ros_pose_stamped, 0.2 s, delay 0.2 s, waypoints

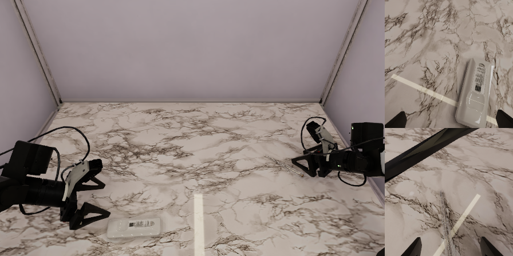R 357 -334 69, 63 55 -55, 61 -79 -8, 63. L 198 226 86, 26 -77 -58, -92 -38 10, 94. Camera -167 13 628, 76 -2 -64, -1 -100 1
right_pose: {position: {x: 0.3571, y: -0.3338, z: 0.0694}, orientation: {x: -0.838, y: -0.269, z: -0.436, w: 0.186}}
right_gripper: {position: 0.0631}
left_pose: {position: {x: 0.1981, y: 0.2260, z: 0.0864}, orientation: {x: 0.752, y: -0.476, z: 0.353, w: 0.289}}
left_gripper: {position: 0.0942}

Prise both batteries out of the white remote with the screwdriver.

right_pose: {position: {x: 0.3592, y: -0.3238, z: 0.0474}, orientation: {x: -0.795, y: -0.351, z: -0.450, w: 0.207}}
right_gripper: {position: 0.0604}
left_pose: {position: {x: 0.1698, y: 0.2024, z: 0.0724}, orientation: {x: 0.653, y: -0.586, z: 0.350, w: 0.328}}
